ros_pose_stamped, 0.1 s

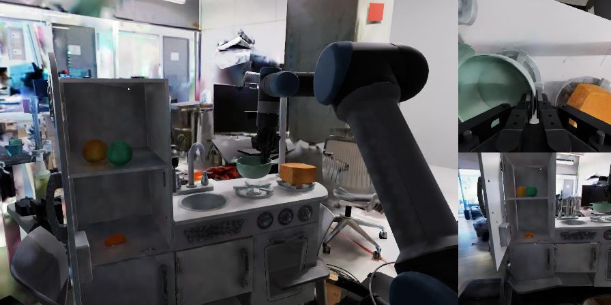R 744 -257 380, 0 7 -100, 1 -100 -7, 6. Camera -11 604 642, 72 -66 -21, -68 -74 0
pose: {position: {x: 0.7438, y: -0.2569, z: 0.3799}, orientation: {x: -0.999, y: -0.007, z: 0.000, w: 0.034}}
gripper: {position: 0.0056}

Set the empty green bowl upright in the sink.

pose: {position: {x: 0.7461, y: -0.2499, z: 0.3898}, orientation: {x: -0.999, y: -0.008, z: 0.000, w: 0.033}}
gripper: {position: 0.0000}
